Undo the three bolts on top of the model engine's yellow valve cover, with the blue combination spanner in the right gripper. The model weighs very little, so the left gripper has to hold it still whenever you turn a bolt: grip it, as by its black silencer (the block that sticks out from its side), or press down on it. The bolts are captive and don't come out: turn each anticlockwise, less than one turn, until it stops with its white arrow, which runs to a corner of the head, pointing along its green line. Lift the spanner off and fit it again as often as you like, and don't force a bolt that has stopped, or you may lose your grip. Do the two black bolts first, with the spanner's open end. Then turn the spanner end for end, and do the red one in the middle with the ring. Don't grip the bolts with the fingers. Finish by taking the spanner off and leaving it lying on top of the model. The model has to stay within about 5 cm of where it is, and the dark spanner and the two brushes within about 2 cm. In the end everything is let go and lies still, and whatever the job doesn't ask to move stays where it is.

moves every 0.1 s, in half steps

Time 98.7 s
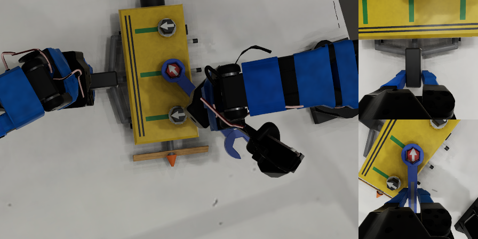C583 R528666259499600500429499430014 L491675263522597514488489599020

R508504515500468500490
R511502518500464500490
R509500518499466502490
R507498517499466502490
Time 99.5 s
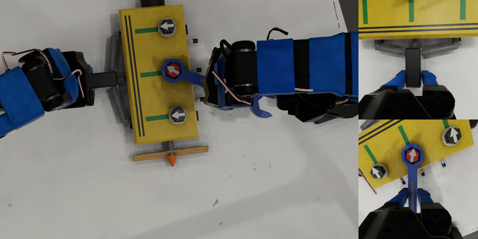C583 R531667266500600500473500404014 L491675263522597514488489599020

R504500520500466500490
R500498519500466500490
R500498519500466500490
R498500518500466500490
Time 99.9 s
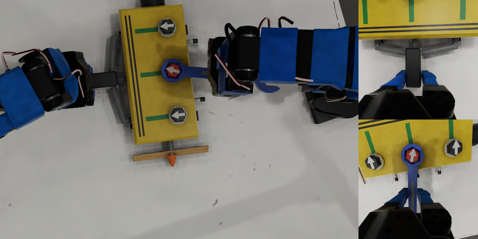C583 R531667269500600500499500400014 L491675263522597514488489599020

R498500520500466500490
R498500512500480500490
R499500510500484500490
R498500514500476500490
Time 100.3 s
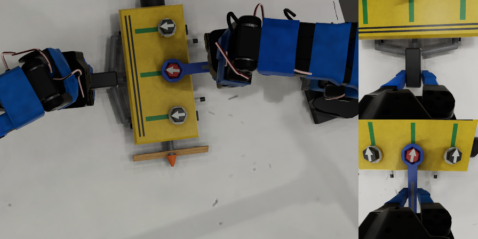C583 R530667272499600500517500401014 L491675263522597514488489599020

R500500513501478498490
R498498512501478498490
R496498513501474498490
R496500511500480500490
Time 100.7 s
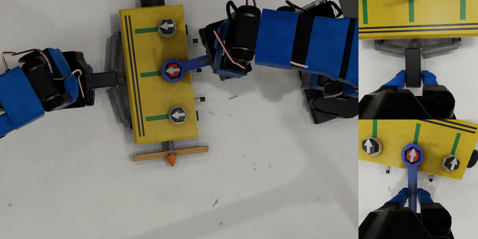C583 R530667274499600500533500406014 L491675263522597514488489599020

R498500506500492500490
hold
hold
hold
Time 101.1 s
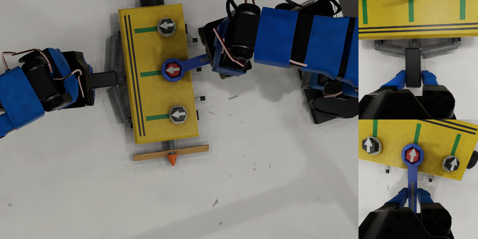C583 R529667274499600500534500406014 L491675263522597514487489599020

hold
R504500493500514500490
R505500485500530500490
R507496485501530498490
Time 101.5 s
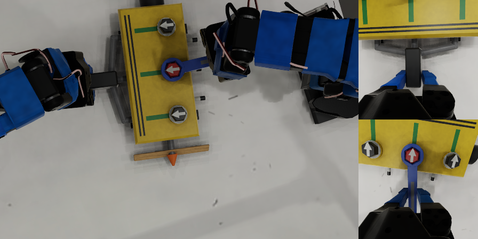C583 R530667273500600500525500403014 L491675263522597514487489599020

R506490489500520500490
R504486495500510500490
R501484496
R495484503499486502490 L499498502500500500527
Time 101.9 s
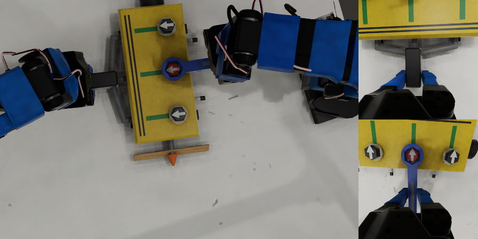C583 R530665272500600500521500402014 L491675263522597514488489599021

R493486510499470502490 L499500504500500500527
R489490509500462500490 L499498508500500500523
R487492507500464500490 L498494512500498500506
R487496502500464500490 L493480508
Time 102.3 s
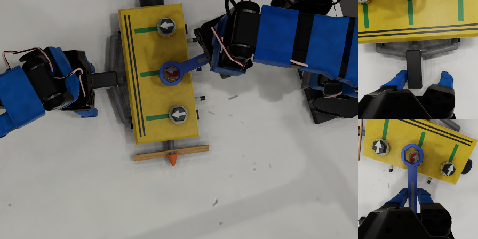C583 R527663274498600500546501411014 L491674264522597514490488599045

R485498500501464498490 L490468505
R483500495501464498490 L481456500
R480498491500464500490 L474450496
R478498489501462498490 L456460486
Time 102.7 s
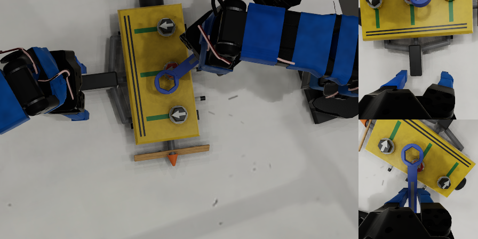C583 R523663274498600500568501426014 L488665262524596515490487599045

R478500485501462498490 L443472480
R476498484500464500490 L441482479
R476498482500462500490 L446492479
R474498481500462500490 L467498492
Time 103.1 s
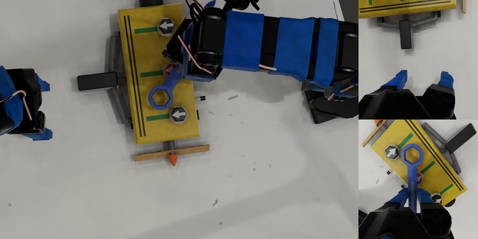C583 R518663271498600500586501448014 L478661256522596514491488599045

R474498481501462498490 L487502502
R474498481501462498490 L496502507
R474498481500462500490 L496502507
R476498484499462502490 L496502507
